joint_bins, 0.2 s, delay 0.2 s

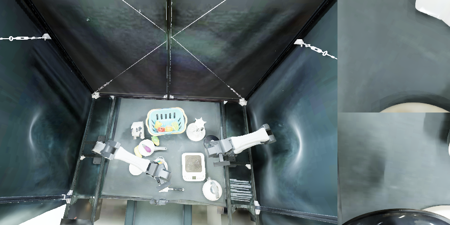R joints 13 59 51 -83 12 -82, 39 -320 132, 20 3 -98, -15 99 0, 23. L joints -19 127 102 -51 -6 44, -118 19 36, 1 -26 -97, -43 87 -24, 28. Camera -268 -30 1331, 39 1 -92, 2 -100 0

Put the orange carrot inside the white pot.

128 128 128 128 128 128 0 128 128 129 127 128 128 0
